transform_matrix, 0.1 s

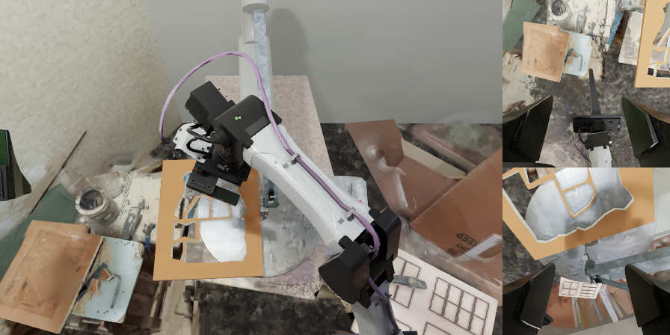R 342 -29 546, 12 25 -96, 94 -34 3, 87. L 279 352 691, 49 -1 -87, -1 -100 1, 87. Camera 51 -49 1184, 45 -2 -89, -4 -100 1
right matrix: 0.324 0.938 0.123 0.342 0.906 -0.345 0.246 -0.029 0.273 0.032 -0.961 0.546; gripper: 0.087
left matrix: 0.870 -0.009 0.492 0.279 -0.005 -1.000 -0.011 0.352 0.492 0.007 -0.870 0.691; gripper: 0.087

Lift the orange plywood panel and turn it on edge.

right matrix: 0.090 0.996 0.028 0.350 0.977 -0.094 0.192 0.005 0.194 0.010 -0.981 0.487
